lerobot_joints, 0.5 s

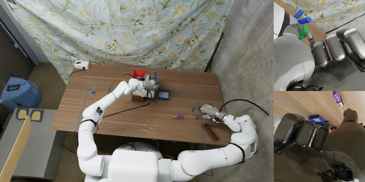R joints 55 -77 -155 -57 -29 64 -49, 454 -429 161, 6 38 -92, -89 -40 -22, 48, tips -42 -144 235, -37 -203 236, -9 -152 134, 12 -153 130, 32 -157 124. L joints -4 21 63 -80 126 -34 21, 719 -98 233, 95 -5 -30, -6 -100 -2, 11, tips -49 158 224, -50 180 226, -23 155 127, -2 156 126, 18 164 119. Camera -106 5 1329, 54 2 -84, 6 -100 1
{"right_j1.pos": 54.6, "right_j2.pos": -77.5, "right_j3.pos": -154.7, "right_j4.pos": -56.7, "right_j5.pos": -29.4, "right_j6.pos": 63.5, "right_j7.pos": -49.2, "right_grip.pos": 50, "right_thumb_x.pos": -41.6, "right_thumb_y.pos": -144.0, "right_thumb_z.pos": 235.4, "right_index_x.pos": -37.2, "right_index_y.pos": -203.1, "right_index_z.pos": 236.1, "right_middle_x.pos": -9.4, "right_middle_y.pos": -151.7, "right_middle_z.pos": 133.9, "right_ring_x.pos": 11.9, "right_ring_y.pos": -153.3, "right_ring_z.pos": 129.6, "right_little_x.pos": 31.9, "right_little_y.pos": -156.6, "right_little_z.pos": 123.7, "left_j1.pos": -4.3, "left_j2.pos": 21.3, "left_j3.pos": 62.5, "left_j4.pos": -79.5, "left_j5.pos": 126.1, "left_j6.pos": -33.6, "left_j7.pos": 21.3, "left_grip.pos": 11, "left_thumb_x.pos": -48.9, "left_thumb_y.pos": 158.1, "left_thumb_z.pos": 224.0, "left_index_x.pos": -50.3, "left_index_y.pos": 180.2, "left_index_z.pos": 226.1, "left_middle_x.pos": -23.0, "left_middle_y.pos": 155.4, "left_middle_z.pos": 127.5, "left_ring_x.pos": -2.0, "left_ring_y.pos": 156.2, "left_ring_z.pos": 125.9, "left_little_x.pos": 18.4, "left_little_y.pos": 164.2, "left_little_z.pos": 119.5}

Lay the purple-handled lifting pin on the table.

{"right_j1.pos": 54.6, "right_j2.pos": -77.5, "right_j3.pos": -154.7, "right_j4.pos": -56.7, "right_j5.pos": -29.4, "right_j6.pos": 63.5, "right_j7.pos": -49.2, "right_grip.pos": 53, "right_thumb_x.pos": -41.5, "right_thumb_y.pos": -144.2, "right_thumb_z.pos": 235.4, "right_index_x.pos": -37.1, "right_index_y.pos": -202.8, "right_index_z.pos": 236.1, "right_middle_x.pos": -9.4, "right_middle_y.pos": -151.7, "right_middle_z.pos": 133.9, "right_ring_x.pos": 12.0, "right_ring_y.pos": -153.3, "right_ring_z.pos": 129.6, "right_little_x.pos": 31.9, "right_little_y.pos": -156.6, "right_little_z.pos": 123.7, "left_j1.pos": -4.2, "left_j2.pos": 21.4, "left_j3.pos": 62.7, "left_j4.pos": -79.1, "left_j5.pos": 126.6, "left_j6.pos": -32.1, "left_j7.pos": 21.7, "left_grip.pos": 0, "left_thumb_x.pos": -49.3, "left_thumb_y.pos": 157.4, "left_thumb_z.pos": 224.3, "left_index_x.pos": -50.3, "left_index_y.pos": 180.2, "left_index_z.pos": 226.1, "left_middle_x.pos": -23.0, "left_middle_y.pos": 155.3, "left_middle_z.pos": 127.6, "left_ring_x.pos": -2.0, "left_ring_y.pos": 156.2, "left_ring_z.pos": 125.9, "left_little_x.pos": 18.4, "left_little_y.pos": 164.2, "left_little_z.pos": 119.5}
